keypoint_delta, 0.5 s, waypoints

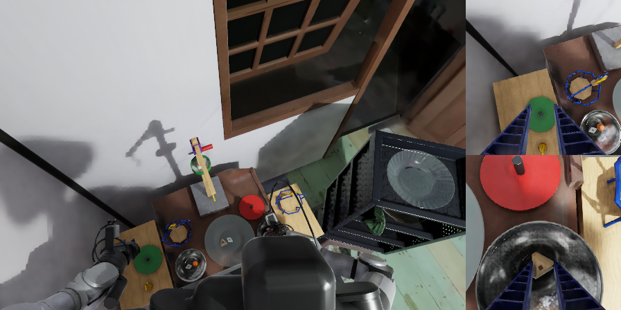R 158 1312 278, -19 86 47, 92 0 39, 28. L -399 1047 186, -8 79 61, 99 0 13, 31. Camera 1342, -1 89 46, 100 1 0

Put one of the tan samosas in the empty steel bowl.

R499502498507501502494501497 L500500500500500500500500500
